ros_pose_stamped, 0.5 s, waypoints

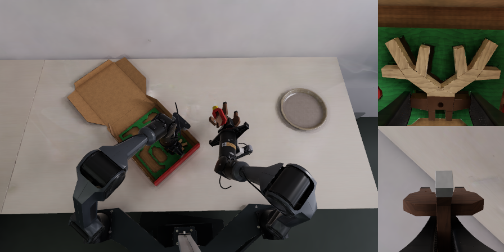R 356 -173 107, 89 -17 -43, -18 73 -66, 10. L 294 61 33, 1 0 -100, -75 -66 -1, 57. Camera 7 -11 956, 37 -1 -93, -2 -100 0
right_pose: {position: {x: 0.3563, y: -0.1732, z: 0.1073}, orientation: {x: -0.262, y: 0.803, z: -0.259, w: 0.469}}
right_gripper: {position: 0.0097}
left_pose: {position: {x: 0.2944, y: 0.0607, z: 0.0328}, orientation: {x: -0.912, y: 0.411, z: -0.004, w: 0.004}}
left_gripper: {position: 0.0574}

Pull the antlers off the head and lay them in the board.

right_pose: {position: {x: 0.3563, y: -0.1732, z: 0.1073}, orientation: {x: -0.263, y: 0.802, z: -0.259, w: 0.470}}
right_gripper: {position: 0.0000}
left_pose: {position: {x: 0.2939, y: 0.0630, z: 0.0229}, orientation: {x: -0.911, y: 0.412, z: 0.003, w: 0.002}}
left_gripper: {position: 0.0168}
